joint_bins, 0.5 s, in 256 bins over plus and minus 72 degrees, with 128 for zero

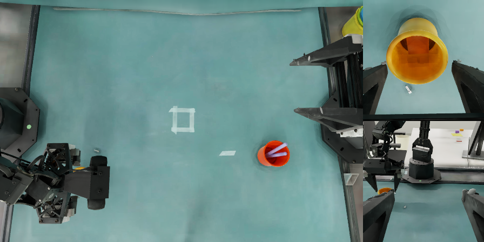R joints 0 -56 69 -1 -13 -1, -2 -183 306, 1 100 2, 100 -1 4, 66. L joints -34 -8 45 0 52 -34, -139 248 73, 0 -1 -100, -100 0 0, 66. Camera -132 6 668, 21 -1 -98, -1 -100 1

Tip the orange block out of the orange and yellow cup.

128 128 128 128 128 128 254 131 132 125 128 127 131 254
